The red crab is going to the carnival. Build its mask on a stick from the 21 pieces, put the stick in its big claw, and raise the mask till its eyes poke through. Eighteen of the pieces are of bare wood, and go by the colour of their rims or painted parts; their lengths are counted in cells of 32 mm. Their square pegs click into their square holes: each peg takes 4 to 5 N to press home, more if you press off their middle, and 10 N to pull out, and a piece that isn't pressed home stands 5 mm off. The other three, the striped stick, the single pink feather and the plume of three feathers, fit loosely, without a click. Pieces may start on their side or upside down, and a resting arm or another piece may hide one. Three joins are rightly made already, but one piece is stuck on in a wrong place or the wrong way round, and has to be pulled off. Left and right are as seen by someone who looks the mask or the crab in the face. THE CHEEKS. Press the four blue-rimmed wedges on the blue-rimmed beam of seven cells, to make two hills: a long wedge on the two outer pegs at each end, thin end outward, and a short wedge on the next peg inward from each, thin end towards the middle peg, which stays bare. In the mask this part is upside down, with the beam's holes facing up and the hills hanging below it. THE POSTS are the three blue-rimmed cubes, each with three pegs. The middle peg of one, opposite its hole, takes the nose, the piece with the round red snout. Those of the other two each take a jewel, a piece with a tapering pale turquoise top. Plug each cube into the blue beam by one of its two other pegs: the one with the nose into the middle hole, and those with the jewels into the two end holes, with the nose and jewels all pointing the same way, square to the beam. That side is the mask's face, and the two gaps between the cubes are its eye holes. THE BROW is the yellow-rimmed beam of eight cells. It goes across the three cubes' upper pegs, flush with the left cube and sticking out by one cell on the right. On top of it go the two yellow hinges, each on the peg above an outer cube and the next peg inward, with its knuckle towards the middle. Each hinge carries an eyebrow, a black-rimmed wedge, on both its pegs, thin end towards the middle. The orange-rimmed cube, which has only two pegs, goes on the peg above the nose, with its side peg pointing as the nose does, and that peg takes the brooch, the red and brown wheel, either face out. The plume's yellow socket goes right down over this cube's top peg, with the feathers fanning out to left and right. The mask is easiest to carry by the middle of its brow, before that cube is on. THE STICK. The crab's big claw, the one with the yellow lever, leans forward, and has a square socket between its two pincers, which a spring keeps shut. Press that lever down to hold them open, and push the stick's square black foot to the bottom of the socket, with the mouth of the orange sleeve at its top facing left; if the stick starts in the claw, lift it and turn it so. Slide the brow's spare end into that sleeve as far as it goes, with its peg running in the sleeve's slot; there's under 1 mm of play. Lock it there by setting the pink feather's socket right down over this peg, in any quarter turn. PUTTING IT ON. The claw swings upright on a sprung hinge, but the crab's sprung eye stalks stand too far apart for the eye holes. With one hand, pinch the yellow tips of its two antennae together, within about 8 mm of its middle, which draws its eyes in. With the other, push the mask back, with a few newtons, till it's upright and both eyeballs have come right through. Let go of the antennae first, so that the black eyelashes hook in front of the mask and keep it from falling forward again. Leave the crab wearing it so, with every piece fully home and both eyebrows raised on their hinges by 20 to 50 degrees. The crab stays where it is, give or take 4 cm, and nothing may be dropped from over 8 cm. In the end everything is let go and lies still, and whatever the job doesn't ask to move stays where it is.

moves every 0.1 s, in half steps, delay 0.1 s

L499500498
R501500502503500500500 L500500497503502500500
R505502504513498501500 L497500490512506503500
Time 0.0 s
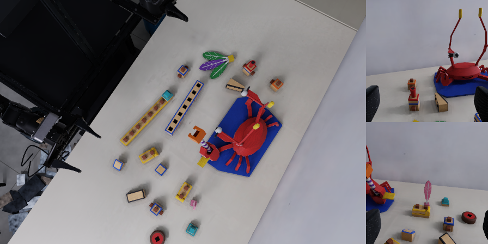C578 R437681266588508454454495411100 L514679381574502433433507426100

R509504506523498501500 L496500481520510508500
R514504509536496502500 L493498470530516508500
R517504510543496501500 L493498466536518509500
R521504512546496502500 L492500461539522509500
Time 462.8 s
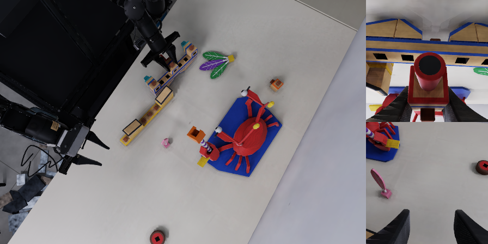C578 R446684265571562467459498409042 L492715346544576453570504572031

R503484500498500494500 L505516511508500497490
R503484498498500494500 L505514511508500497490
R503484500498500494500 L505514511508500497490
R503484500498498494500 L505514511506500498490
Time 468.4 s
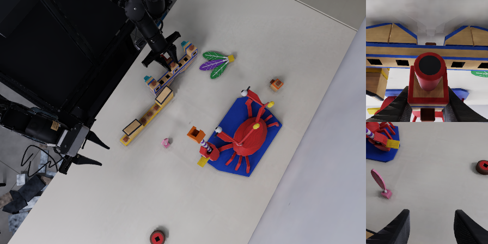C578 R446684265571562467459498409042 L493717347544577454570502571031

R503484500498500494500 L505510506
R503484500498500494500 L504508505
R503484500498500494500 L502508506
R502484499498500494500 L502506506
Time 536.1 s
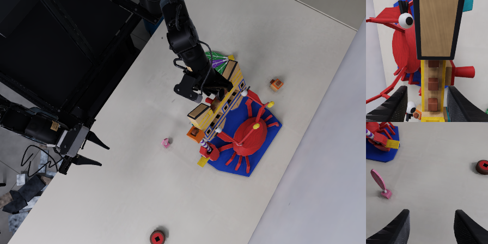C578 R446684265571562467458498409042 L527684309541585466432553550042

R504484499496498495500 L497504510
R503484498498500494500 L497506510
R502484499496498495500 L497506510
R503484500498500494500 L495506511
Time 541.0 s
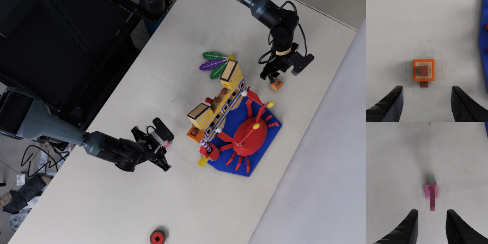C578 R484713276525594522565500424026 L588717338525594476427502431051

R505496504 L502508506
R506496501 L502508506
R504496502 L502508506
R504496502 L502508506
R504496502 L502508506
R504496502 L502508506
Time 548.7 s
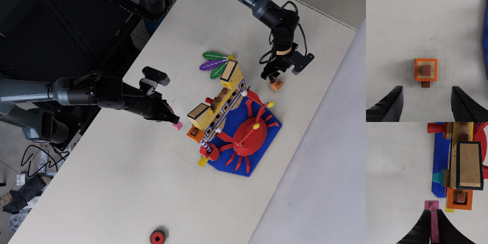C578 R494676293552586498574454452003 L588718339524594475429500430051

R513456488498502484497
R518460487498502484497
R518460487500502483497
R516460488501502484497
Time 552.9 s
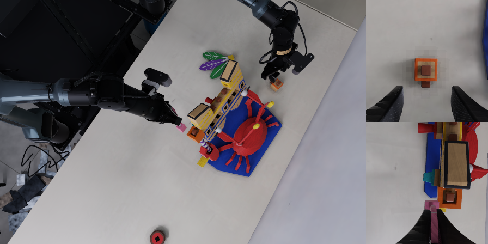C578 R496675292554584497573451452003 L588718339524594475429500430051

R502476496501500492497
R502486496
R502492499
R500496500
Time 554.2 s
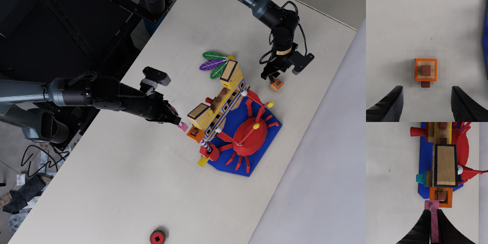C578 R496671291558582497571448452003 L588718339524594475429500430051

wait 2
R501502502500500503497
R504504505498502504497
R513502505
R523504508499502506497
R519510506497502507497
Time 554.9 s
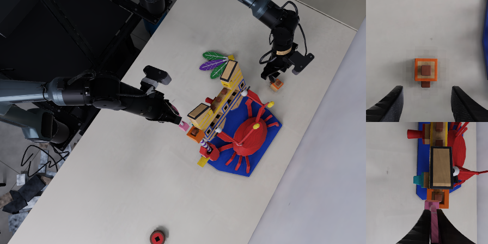C578 R498670292559581497570447451003 L588718339524594475429500430051

R517516500499502506497
R516518496
R514518495
R514520495
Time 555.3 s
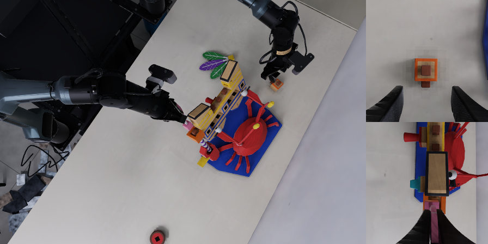C578 R500671292558581497570448451003 L588718339524594475429500430051

R511522492
R510520493
R511518495
R511520495
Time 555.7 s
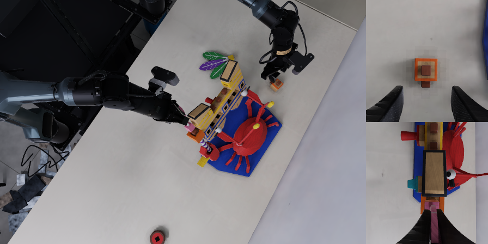C578 R502671291558581496570448451003 L588718339524594475429500430051

R509520496
R509518496
R508514497
R507512500
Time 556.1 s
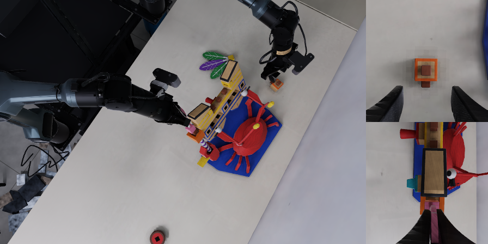C578 R502672290558582496570448451003 L588718339524594475429500430051

R506512501
R506510501
R506510501
R506510501
R506510501
R506510501
R504508499
R503504500
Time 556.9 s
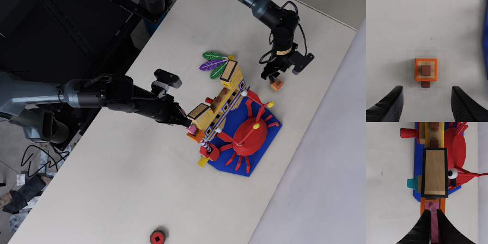C578 R503674290557582496571449451003 L588718339524594475429500430051

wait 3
R503502500
R504502499
R504502499
R504502499
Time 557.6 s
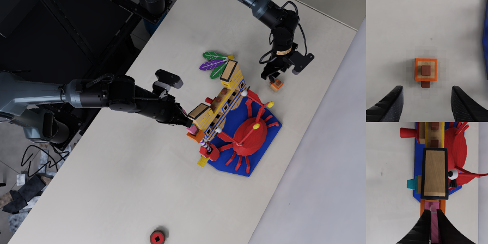C578 R503674290557582496571449451003 L588718339524594475429500430051

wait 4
R502500499
R502500496
R502500496
R505500496
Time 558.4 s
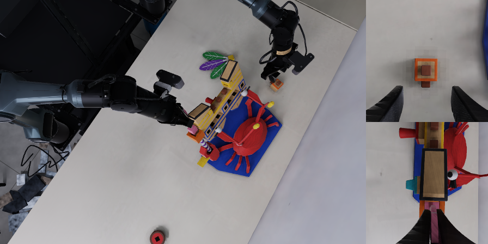C578 R504674290557582496571449451003 L588718339524594475429500430051

R503500498
hold
hold
hold
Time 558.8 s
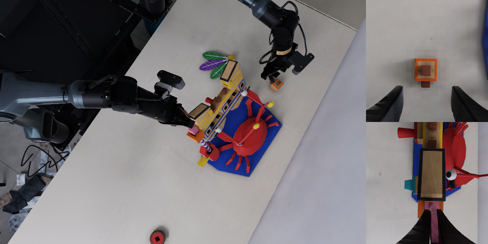C578 R504674290557582496571449451003 L588718339524594475429500430051

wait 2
R499502498
R499506498
R500508497
R500510497
R502512496
R502514496
R504514495
R504514495
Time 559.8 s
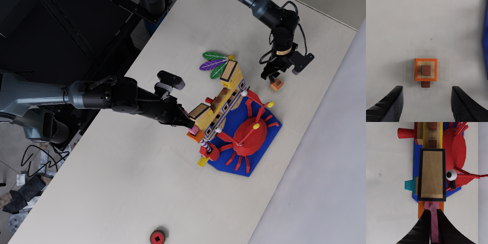C578 R504675290557582496571449451003 L588718339524594475429500430051

R504514495
R503514493
R504514495
R504514495
R504514495
R504514495
R504514495
R504514495
R504512495
R504514495
R502514496
R504514495
R504514495
R499510496
R496506495
R495508494
R494508492
R494508492
R493508490
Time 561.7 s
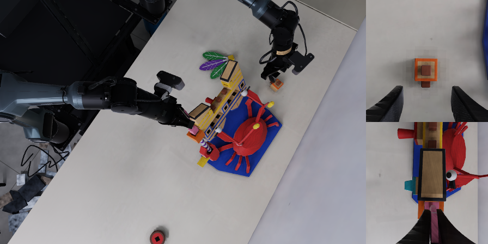C578 R504675290557582497570449451003 L588718339524594475429500430051

R497506490
R500504490
R503504493
R506504498
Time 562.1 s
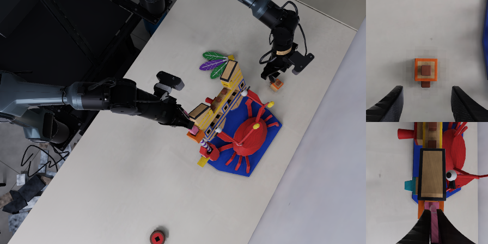C578 R504675290557582497570449451003 L588718339524594475429500430051

R503506500
R501508504
R497510502
R493512500
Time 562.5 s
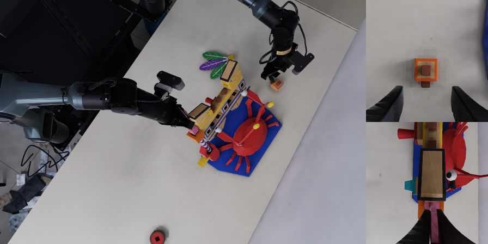C578 R504675290557582497571449451003 L588718339524594475429500430051

R493510497
R493508493
R498510494
R502512496
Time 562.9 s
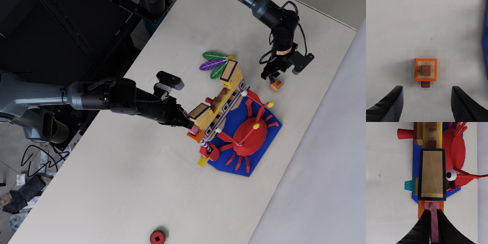C578 R504675290558582497570449451003 L588718339524594475429500430051

R501512494
R501512494
R501512494
R501512494
R502512496
R501510494
R502510496
R502510496
R502510496
R502510496
R502510496
R502510496
R502510496
R502510496
R502508496
R502508496
R502510496
R502510496
R503514493
R504520492
R505524489
R506528488498502504497
R503528490
R500530493498502504497
R501530492499500506497
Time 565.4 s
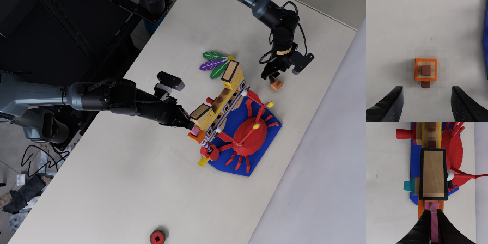C578 R505674289559581497569447451003 L588718339524594475429500430051

R501530492502500506497
R501530494500500510497
R499532496498502511497
R497530500499502508497
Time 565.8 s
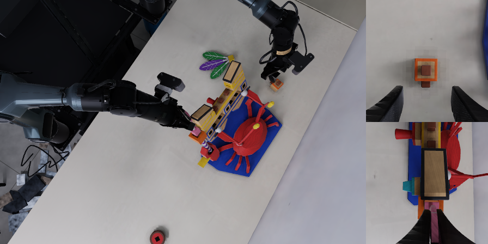C578 R505674289560580497569447451003 L588718339524594475429500430051

R496528501500500507497
R496526501500500507497
R496524501500500507497
R496524501500500507497
R496524501500500507497
R496524501500500507497
R496524501500500507497
R496524501500500507497
R496526501500500507497
R494524502500500507497
R496524501500500507497
R496526501500500507497
R496524501500500507497
R496524501500500507497
R494524502500500507497
R494524502500500507497
R497516500501500504497
R500504500501500502497
R497502502
R495500504
R486496508
R479492515500498503497
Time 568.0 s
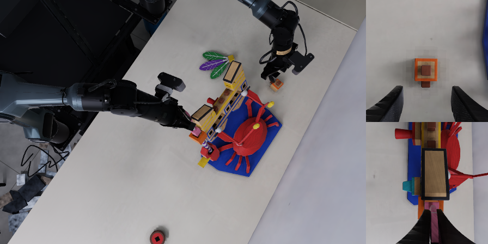C578 R506674289560580497569447451003 L588718339524594475429500430051

R471488521
R464482526500498503497
R466468525
R463454524
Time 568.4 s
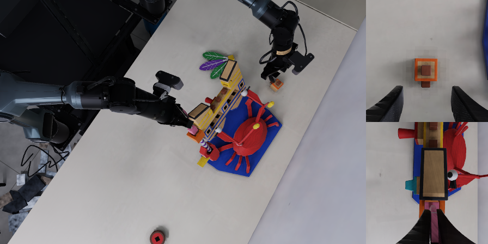C578 R503675290558582496570448451003 L588718339524594475429500430051

R466452522
R471452518
R479458515
R482464513
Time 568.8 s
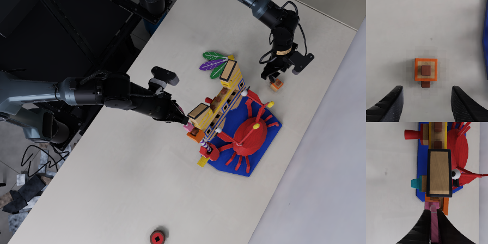C578 R501672292556582496571449451003 L588718339524594475429500430051

R484466512
R485468511
R485468511
R485468511
R485468511
R484468509
R487474507
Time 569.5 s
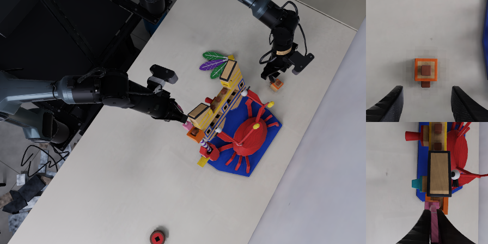C578 R500671292557582496571449451003 L588718339524594475429500430051

R490480507
R492484506
R494488505
R496492501
R498498501
R500498503
R500500500
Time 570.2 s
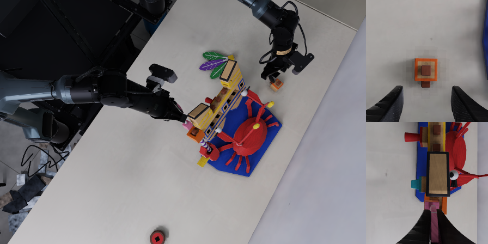C578 R500670293557582496571448451003 L588718339524594475429500430051

R500502500
hold
hold
hold
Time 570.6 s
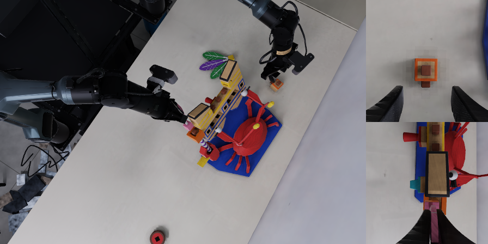C578 R500671292558581496570448451003 L588718339524594475429500430051

hold
hold
hold
R498496501
